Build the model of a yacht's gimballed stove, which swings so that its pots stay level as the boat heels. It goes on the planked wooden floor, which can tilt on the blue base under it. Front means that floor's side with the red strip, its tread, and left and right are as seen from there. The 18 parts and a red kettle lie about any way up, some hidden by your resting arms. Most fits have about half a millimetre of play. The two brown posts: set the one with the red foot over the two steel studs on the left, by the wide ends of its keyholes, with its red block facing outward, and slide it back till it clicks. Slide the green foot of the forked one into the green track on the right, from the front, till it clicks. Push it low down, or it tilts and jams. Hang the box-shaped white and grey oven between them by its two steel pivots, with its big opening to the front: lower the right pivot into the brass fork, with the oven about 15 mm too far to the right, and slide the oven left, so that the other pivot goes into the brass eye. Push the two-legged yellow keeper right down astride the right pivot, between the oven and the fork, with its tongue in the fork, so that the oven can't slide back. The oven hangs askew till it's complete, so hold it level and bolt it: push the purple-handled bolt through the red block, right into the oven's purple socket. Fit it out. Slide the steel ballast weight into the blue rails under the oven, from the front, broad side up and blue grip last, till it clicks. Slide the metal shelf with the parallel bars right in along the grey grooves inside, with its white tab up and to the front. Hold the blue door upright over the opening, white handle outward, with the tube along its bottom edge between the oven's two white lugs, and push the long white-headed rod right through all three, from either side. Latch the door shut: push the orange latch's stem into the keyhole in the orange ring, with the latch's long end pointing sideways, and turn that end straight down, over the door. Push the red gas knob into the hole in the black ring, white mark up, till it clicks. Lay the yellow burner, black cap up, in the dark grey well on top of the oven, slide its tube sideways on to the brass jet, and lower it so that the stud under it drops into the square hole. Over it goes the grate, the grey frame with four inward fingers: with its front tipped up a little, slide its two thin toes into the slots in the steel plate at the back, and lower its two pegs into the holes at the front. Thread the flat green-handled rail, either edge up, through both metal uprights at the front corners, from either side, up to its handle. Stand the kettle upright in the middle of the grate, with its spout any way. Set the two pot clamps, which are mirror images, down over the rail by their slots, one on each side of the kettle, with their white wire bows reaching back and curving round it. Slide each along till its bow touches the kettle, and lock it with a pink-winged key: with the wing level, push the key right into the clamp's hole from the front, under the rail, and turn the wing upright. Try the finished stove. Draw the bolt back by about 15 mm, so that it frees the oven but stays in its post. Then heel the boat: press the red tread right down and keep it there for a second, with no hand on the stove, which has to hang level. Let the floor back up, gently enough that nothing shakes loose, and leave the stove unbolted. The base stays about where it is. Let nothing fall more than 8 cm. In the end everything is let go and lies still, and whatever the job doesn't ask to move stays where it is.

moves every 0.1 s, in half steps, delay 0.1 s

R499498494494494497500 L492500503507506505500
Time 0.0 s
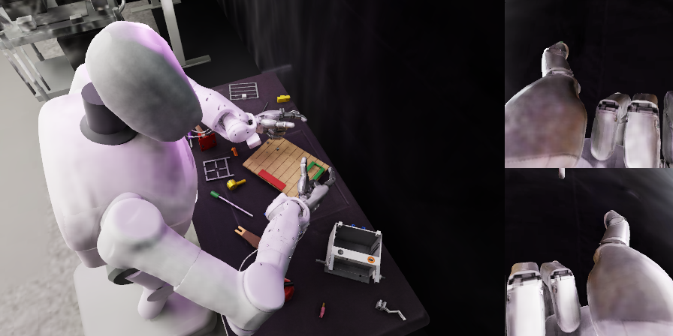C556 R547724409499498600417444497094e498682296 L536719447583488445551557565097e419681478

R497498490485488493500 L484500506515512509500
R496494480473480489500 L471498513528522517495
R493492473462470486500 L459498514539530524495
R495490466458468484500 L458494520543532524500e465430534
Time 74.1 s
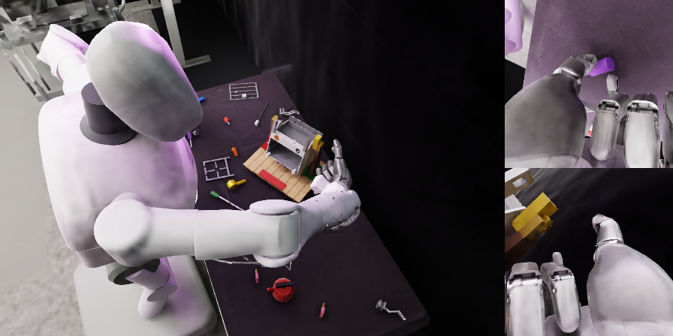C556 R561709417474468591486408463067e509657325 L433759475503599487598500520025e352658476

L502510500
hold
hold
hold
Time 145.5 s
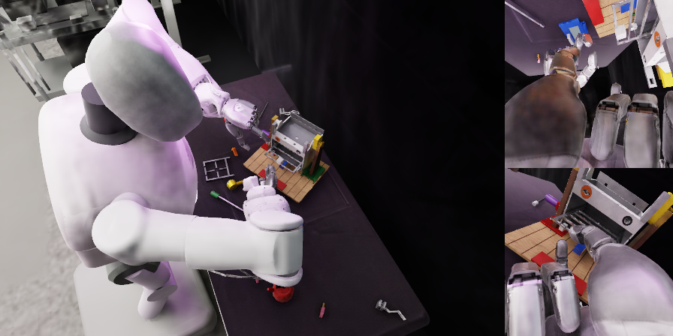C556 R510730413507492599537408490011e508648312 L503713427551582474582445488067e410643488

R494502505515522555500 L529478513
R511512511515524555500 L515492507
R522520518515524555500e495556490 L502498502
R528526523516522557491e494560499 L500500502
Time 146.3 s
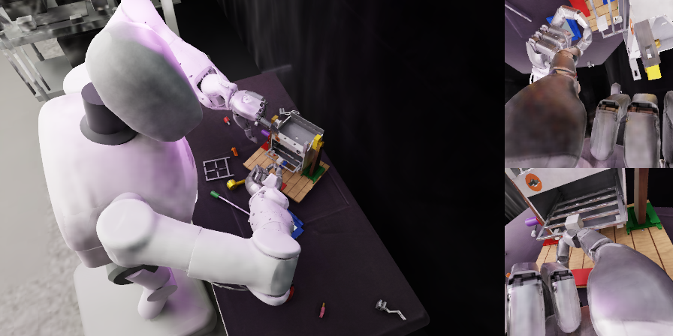C556 R518736420544491590580459457000e507666311 L508709430551582474582444487067e411641488

R516502525
R516502521
R514500521
R514500521
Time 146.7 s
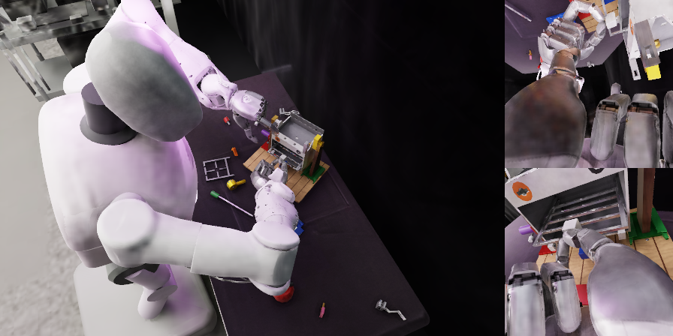C556 R522736425544491590581459457000e507667315 L508709430551582474582444488067e411641488

R516500521e497516510
R516502521e497518510
R516502521
R507500513
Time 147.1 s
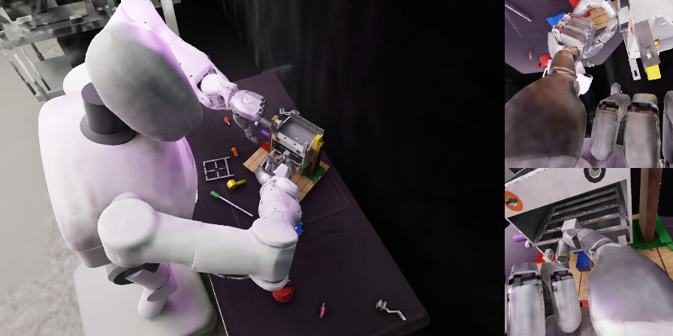C556 R526736430544491590581459457000e507669318 L508709430551582474582444488067e411641488

hold
hold
hold
R491500491
R484500481
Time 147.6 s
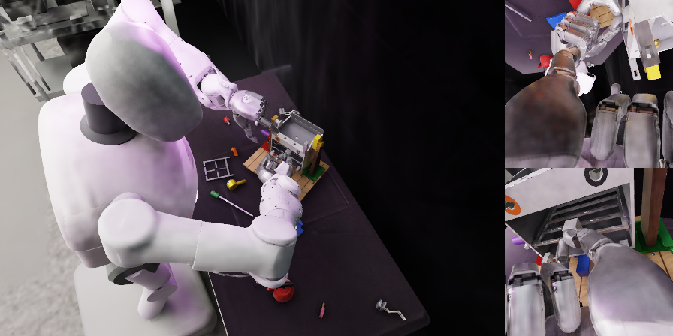C556 R526736430543492590581460457000e507670319 L508709430551582474582444488067e411641488

R484500475
R484500475
R493500487
hold
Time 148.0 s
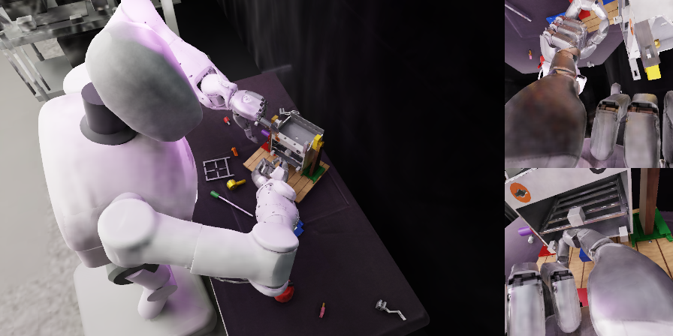C556 R522736426543492590581460457000e507669315 L508709430551582474582444488067e411641488

hold
hold
R504498504
R507498507
R507500509
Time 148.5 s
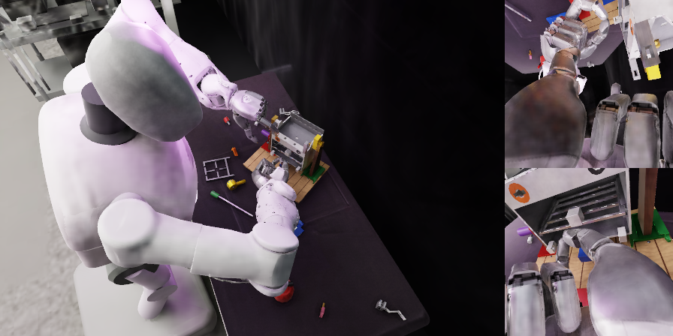C556 R523736426544492590581459457000e507669315 L508709430551582474582444488067e411641488

R505500510
R505500508
R505500506
R502500504
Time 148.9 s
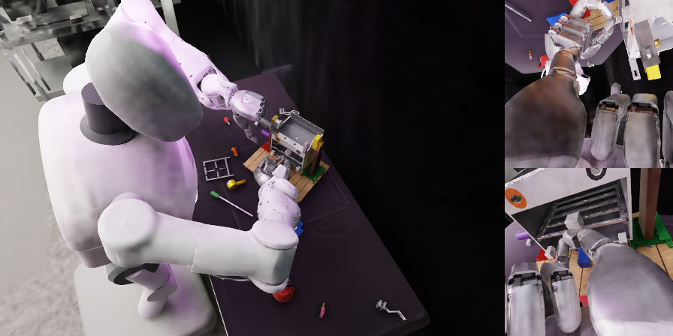C556 R524736428544491590581459457000e507669317 L508709430551582474582444488067e411641488

R503502506
R503502506
R503500506
R503500506e498512498
